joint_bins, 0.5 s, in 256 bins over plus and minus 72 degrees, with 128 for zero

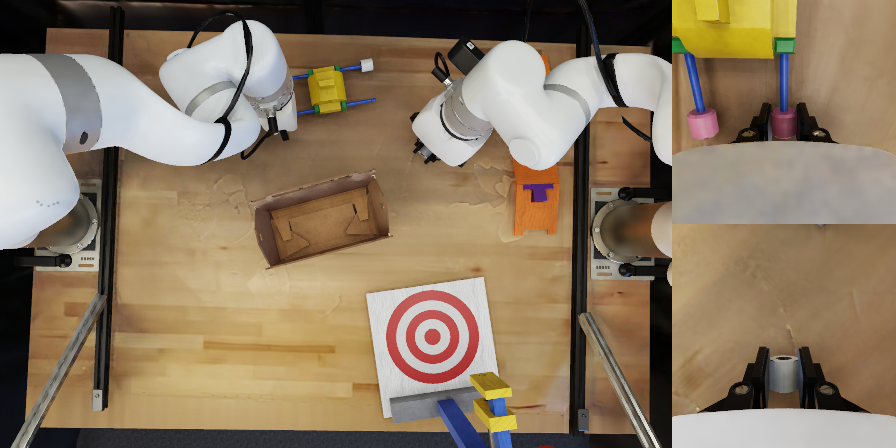R joints -34 2 12 37 21 31 92, 140 -145 56, -14 16 -98, 68 73 2, 21. L joints 1 16 25 50 -14 33 206, 209 118 31, 1 -4 -100, -98 -19 0, 21. Camera -20 20 860, 3 0 -100, 2 -100 0

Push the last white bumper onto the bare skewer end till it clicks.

126 150 120 150 137 114 168 0 128 128 128 128 128 128 128 0
